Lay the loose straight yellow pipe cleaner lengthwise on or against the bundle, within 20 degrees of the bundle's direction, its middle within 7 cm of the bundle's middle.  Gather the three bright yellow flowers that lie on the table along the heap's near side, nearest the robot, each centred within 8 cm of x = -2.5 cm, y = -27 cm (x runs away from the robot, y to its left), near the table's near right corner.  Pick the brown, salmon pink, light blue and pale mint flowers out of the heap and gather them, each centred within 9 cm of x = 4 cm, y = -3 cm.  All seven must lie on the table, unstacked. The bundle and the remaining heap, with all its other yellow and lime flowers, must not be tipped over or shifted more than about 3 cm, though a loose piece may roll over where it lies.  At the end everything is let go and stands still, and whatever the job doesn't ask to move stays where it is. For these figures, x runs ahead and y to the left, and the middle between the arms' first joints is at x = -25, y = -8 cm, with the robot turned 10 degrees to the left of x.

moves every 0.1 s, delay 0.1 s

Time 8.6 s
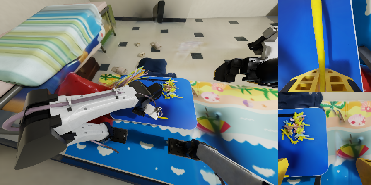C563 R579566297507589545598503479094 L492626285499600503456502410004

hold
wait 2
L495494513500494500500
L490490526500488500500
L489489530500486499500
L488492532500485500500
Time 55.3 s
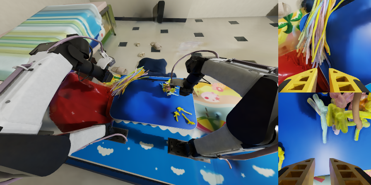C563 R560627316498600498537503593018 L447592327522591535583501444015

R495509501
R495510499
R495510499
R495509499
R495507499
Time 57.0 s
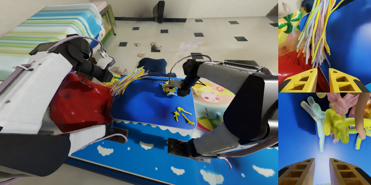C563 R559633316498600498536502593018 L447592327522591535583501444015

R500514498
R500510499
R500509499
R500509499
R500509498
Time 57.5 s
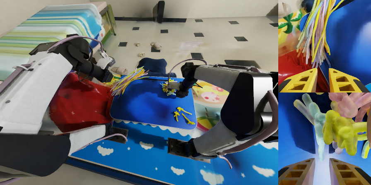C563 R559639316499600498536503593018 L447592327522591535583501444015

R500508498
R500505499
R500502499
hold
hold
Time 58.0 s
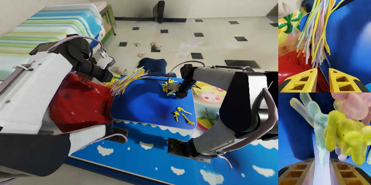C563 R559640316499600497536503593018 L447592327522591535583501444015

hold
R500500500500500500495
R500500500500500500495
R500500500500500500494
R500500500500500500495
R500500500500500500495
R500500500500500500495
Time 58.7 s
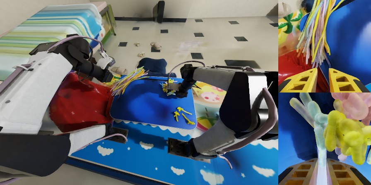C563 R559641316499600497536503593006 L447592327522591535583501444015

R500500500500500500495
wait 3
R497494497500499500507
R493488495
R492486494
R492485494
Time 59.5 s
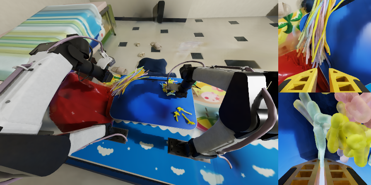C563 R558640314499600495535505594003 L447592327522591535583501444015

R495483496503500500500
R496482496503501500500
R497474496504501500500
R498467496504501500500
R498463494504501500500
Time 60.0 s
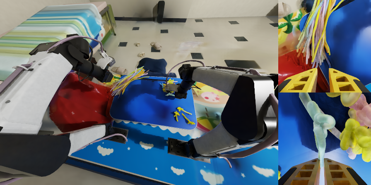C563 R556635311499600495535505593003 L447592327522591535583501444015

R498463493503501500500
R499471499504501500500
R499478506506500500500
R500483510506500500500
R500484510506500500500
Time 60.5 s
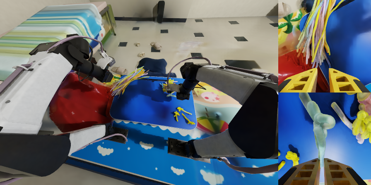C563 R555630307499600492536507593003 L447592327522591535583501444015

R500484510506500500500
R500484510506500500500
R500486509505500500500
R500491505503500500500
R500496502
hold
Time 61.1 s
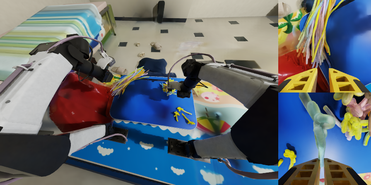C563 R555626309499600497536503593003 L447592327522591535583501444015

hold
hold
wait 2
R485500496500499501500
R471501492500497500500
R467501490
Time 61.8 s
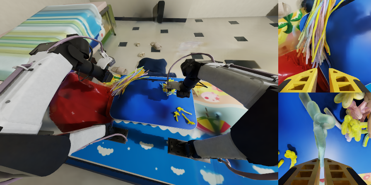C563 R551625310499600499533502594003 L447592327522591535583501444015

R466503486499499500500
R465507483497500500500
R468509482497500500500
R468511481497500500500
R467512481497500500500
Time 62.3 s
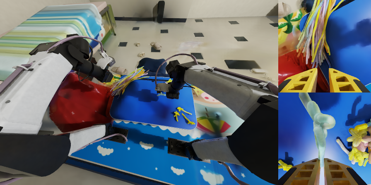C563 R535624306499600500528501596003 L447592327522591535583501444015

R470512484
R476519486497500500500
R482527487496501499500
R486531486495500499500
R490533485494500498500
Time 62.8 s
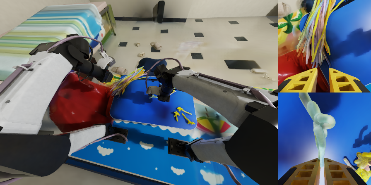C563 R523627305498600503524498597003 L447592327522591535583501444015

R497527486494501498500
R501526487494501498500
R503526489494501498500
R504527489494500498500
R504527488494500498500
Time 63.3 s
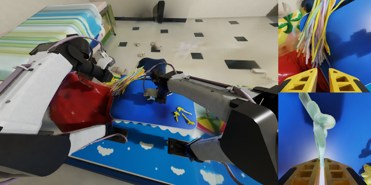C563 R521632304498600502525498597003 L447592327522591535583501444015

R504526488494500498500
R504526488494500498500
R504526488494500498500
R505523488494500498500
R505519487494500498500
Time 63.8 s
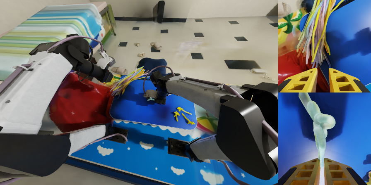C563 R521635304498600502525499597003 L447592327522591535583501444015

R504517488494500498500
R504517488495500498500
R504517488495500498500
R504516488495500498500
R504513490495500498500
R502507495
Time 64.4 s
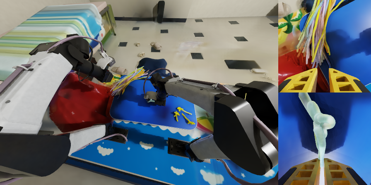C563 R522639301500600498525502597003 L447592327522591535583501444015

R501503498
hold
hold
hold
R500500500500500500514
R500500500500500500514
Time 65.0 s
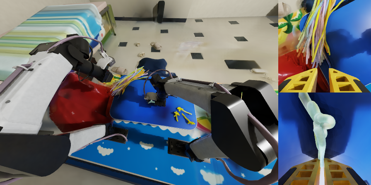C563 R522640301500600497525503597008 L447592327522591535583501444015

R500500500500500500508
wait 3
R498487502501499501500
R496473504502499502500
R493460507503499503500
R488448517508499505500
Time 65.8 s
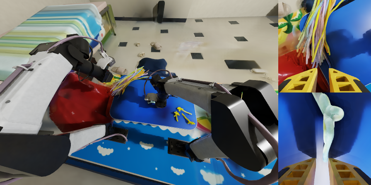C563 R523637298502600492525507597016 L447592327522591535583501444015

R493441520507499507500
R502439518503500507500
R513450525501500508500
R522461534502499508500
R518475530502497506500
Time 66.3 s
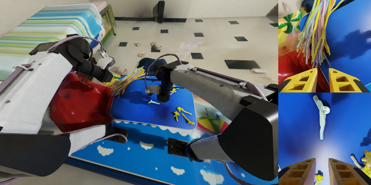C563 R526619305496600492527509596016 L447592327522591535583501444015

R518486529500496505500
R521490531499496505500
R523489534500497506500
R525489536501496506500
R525489536501496506500
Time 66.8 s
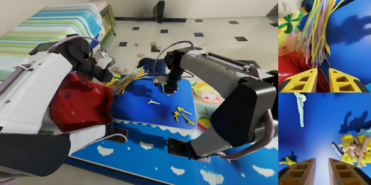C563 R535617316492599488526514596016 L447592327522591535583501444015

R524489535501496505500
R524494534501496505500
R521498531501496505500
R519500527501497505500
R515499520501497504500
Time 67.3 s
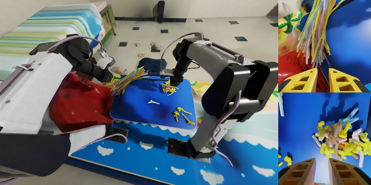C563 R545618327488598484523518595016 L447592327522591535583501444015

R509501513502498504500
R504504508503498503500
R503506506503499502500
R503508502
R503508499
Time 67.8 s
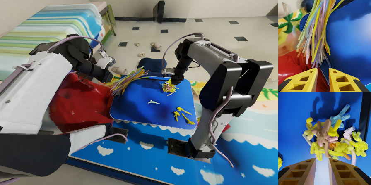C563 R546621330486598485522517596016 L447592327522591535583501444015

R503507500
R503508500
R503508500
R503506499
R503504499
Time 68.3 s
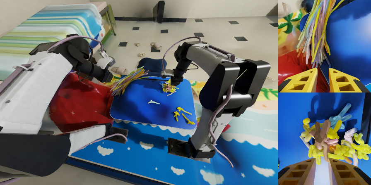C563 R546624330486598486522517596016 L447592327522591535583501444015

R503502499
R503501500
R503501500
R503501500
R503501500
R503501500
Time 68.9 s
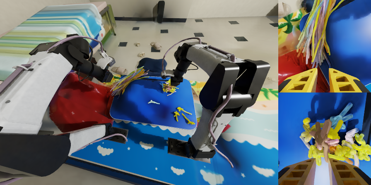C563 R546624330486598485521517596016 L447592327522591535583501444015

hold
hold
hold
hold
R500507500
R500512500
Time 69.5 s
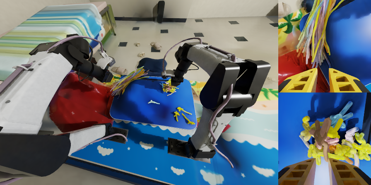C563 R547625330485598486521517596016 L447592327522591535583501444015

R501515499
R501513499
R501511499
R500509499500501500500
R500508499
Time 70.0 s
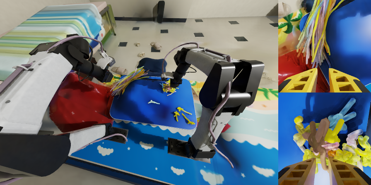C563 R547631330485598486521517596016 L447592327522591535583501444015

R500508499
R501507499
R501505499
R501502499
hold
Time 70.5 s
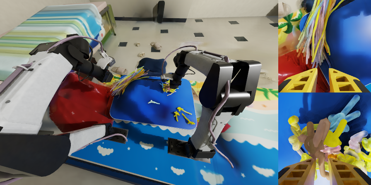C563 R547633330485598485521518596016 L447592327522591535583501444015

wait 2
R500500500499501500495
R500500500499501500495
R500500501500501500495
R500499502501501500495
R500499502500501500495
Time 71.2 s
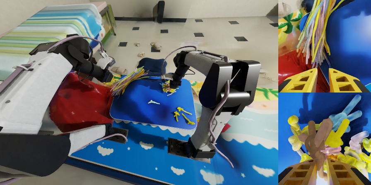C563 R546633330484598485521518596008 L447592327522591535583501444015

R502499501500501499495
R502499502501501499495
R502499502501501499495
R499487504502500499507
R497476506504499499500
R496473507505499499500
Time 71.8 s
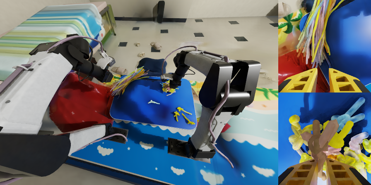C563 R546632330484598485522518596008 L447592327522591535583501444015

R495475505505499499500
R495476501505499500500
R494474501505498500500
R494474499505498500500
R494476498505498500500
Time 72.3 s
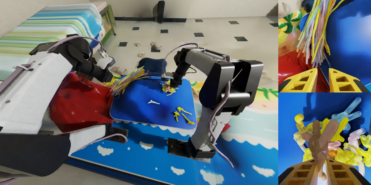C563 R547630329485597484523520595008 L447592327522591535583501444015

R494477496504499500500
R493480493503499500500
R493482491502499500500
R494484491
R493486492
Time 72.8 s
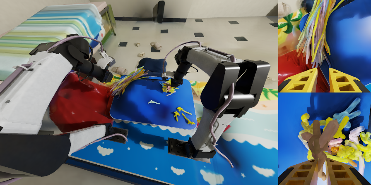C563 R547627328485598485525519595008 L447592327522591535583501444015

R493487494502497500500
R493487495502497500500
R493487495502497501500
R493487495502497501500
R494489496502497501500
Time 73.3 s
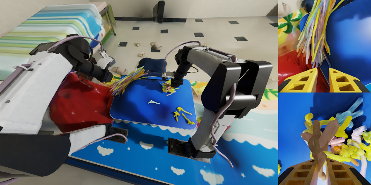C563 R546626327485598485524519595008 L447592327522591535583501444015

R496493498
R498498498
hold
hold
hold
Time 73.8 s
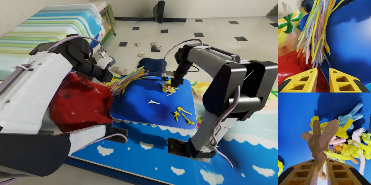C563 R545624327485598486523518596008 L447592327522591535583501444015

hold
R484500499
R469500498500498500500
R463500498
R460500499501499500500
